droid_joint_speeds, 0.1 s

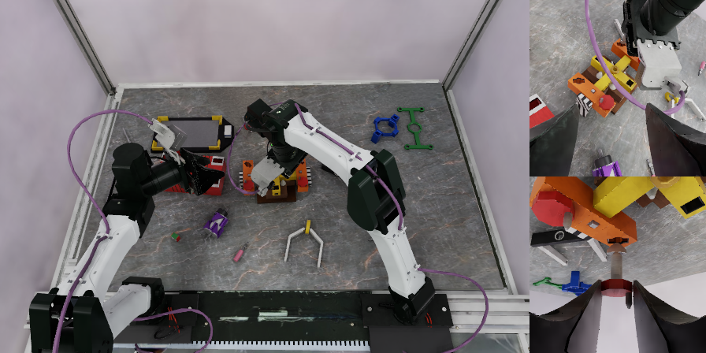R joints 42 129 119 -77 15 -97, 385 -58 121, 21 -15 -97, 65 76 2, 27. L joints -4 59 33 10 48 -5, 289 157 216, 60 -78 -18, -73 -62 28, 59. Camera -172 6 956, 50 3 -86, 1 -100 -3

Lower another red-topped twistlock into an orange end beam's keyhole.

[0.00, 0.00, -0.01, 0.01, 0.01, 0.01, 0.83, 0.00, 0.00, 0.00, 0.00, 0.00, 0.00, 0.29]
